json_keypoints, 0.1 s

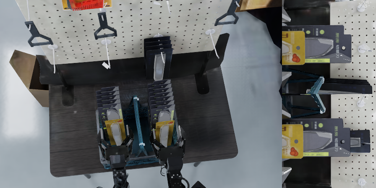R 448 -64 215, 100 2 -6, 2 -100 1, 84. L 469 117 213, 100 4 -6, 4 -100 1, 85. Camera 137 57 1412, 35 -4 -94, -10 -99 0
{"right": {"points": [327.9, -66.1, 221.8, 446.7, -11.7, 214.9, 448.7, -116.1, 215.5]}, "left": {"points": [349.0, 112.3, 220.7, 470.7, 64.4, 214.0, 466.7, 169.0, 212.9]}}

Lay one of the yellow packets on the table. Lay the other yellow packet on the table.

{"right": {"points": [342.4, -64.8, 221.9, 461.1, -11.2, 215.7, 463.4, -113.1, 216.7]}, "left": {"points": [364.8, 112.5, 222.3, 485.9, 64.9, 216.4, 483.4, 165.9, 216.6]}}
